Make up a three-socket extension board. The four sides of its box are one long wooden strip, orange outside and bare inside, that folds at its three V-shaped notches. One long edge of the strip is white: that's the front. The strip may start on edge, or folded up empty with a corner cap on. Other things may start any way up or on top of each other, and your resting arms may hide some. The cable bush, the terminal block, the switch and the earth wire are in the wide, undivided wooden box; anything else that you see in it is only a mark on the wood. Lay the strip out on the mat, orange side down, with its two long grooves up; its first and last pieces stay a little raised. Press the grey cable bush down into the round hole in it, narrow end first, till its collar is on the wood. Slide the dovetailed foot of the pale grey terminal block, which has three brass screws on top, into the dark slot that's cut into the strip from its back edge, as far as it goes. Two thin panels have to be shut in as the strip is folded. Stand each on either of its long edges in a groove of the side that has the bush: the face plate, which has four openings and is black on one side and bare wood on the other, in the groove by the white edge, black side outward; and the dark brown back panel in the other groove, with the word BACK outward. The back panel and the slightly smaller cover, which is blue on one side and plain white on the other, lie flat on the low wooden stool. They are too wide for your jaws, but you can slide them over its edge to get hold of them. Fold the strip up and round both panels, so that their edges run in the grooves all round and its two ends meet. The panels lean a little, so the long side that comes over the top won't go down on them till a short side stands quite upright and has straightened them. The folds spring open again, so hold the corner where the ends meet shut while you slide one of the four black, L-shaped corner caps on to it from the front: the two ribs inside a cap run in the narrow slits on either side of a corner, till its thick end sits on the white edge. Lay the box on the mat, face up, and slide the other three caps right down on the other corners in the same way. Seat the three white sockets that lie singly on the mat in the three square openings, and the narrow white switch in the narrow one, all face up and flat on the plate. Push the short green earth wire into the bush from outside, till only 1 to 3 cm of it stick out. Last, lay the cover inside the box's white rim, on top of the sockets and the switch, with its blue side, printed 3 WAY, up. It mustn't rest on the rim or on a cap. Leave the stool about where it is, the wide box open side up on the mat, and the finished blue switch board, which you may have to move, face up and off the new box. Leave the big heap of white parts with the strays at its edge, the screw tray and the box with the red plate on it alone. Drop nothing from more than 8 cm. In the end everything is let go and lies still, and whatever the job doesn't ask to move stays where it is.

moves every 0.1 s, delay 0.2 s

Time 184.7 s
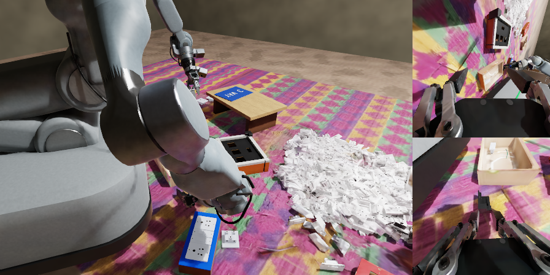C531 R484664422461571559584500555028e481542328 L490626543524571433521429433085e437492573

R509457510496491486490
R510459516497489485490
R513463515497489485490
R516471515496490485490
